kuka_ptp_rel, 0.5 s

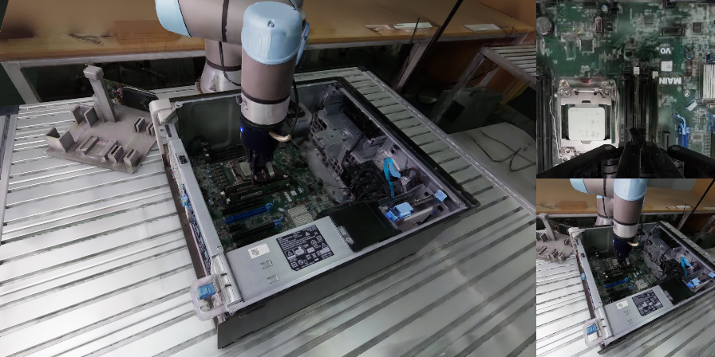R joints 59 -90 135 -136 -88 59, 393 -69 59, 0 4 -100, 100 1 0, 1. Camera 718 -260 499, -55 37 -75, 42 90 14

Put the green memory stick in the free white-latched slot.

PTP_REL {A1 0.02, A2 -0.35, A3 -0.31, A4 0.66, A5 0.00, A6 0.02}
GRIP(0.4)
